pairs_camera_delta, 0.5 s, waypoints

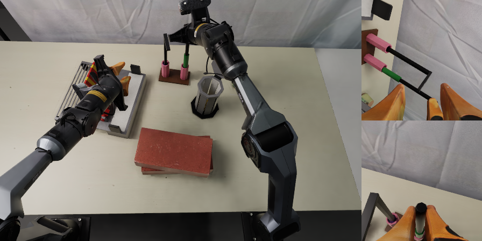R 28 -280 757, -25 -41 88, 96 -25 15, 13. L -166 -140 704, 28 -64 72, -25 -77 -59, 39. Camera 847, 5 -41 -91

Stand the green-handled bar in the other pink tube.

R: position x=-1 y=+3 z=+10 rotation rx=-0.1 ry=-0.2 rz=+0.4 grip=-13 | L: position x=+0 y=+0 z=+0 rotation rx=-0.1 ry=-0.1 rz=+0.1 grip=+1
